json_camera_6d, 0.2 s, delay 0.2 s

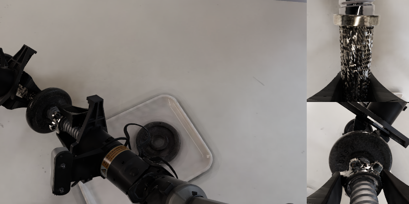R -159 37 596, -72 -42 55, 19 -89 -42, 46. L -244 -10 672, 43 33 84, 53 -85 7, 23. Camera 647, 0 -48 -88
{"right": {"position": [-0.159, 0.037, 0.596], "rotation": [-0.664, 0.200, -0.721, 0.193, -0.886, -0.423], "gripper": 0.046}, "left": {"position": [-0.244, -0.010, 0.672], "rotation": [-0.731, -0.412, 0.544, 0.526, -0.848, 0.065], "gripper": 0.023}}

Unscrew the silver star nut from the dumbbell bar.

{"right": {"position": [-0.159, 0.041, 0.596], "rotation": [-0.513, 0.859, 0.005, -0.472, -0.276, -0.837], "gripper": 0.038}, "left": {"position": [-0.245, -0.010, 0.672], "rotation": [-0.724, -0.429, 0.540, 0.541, -0.839, 0.058], "gripper": 0.000}}
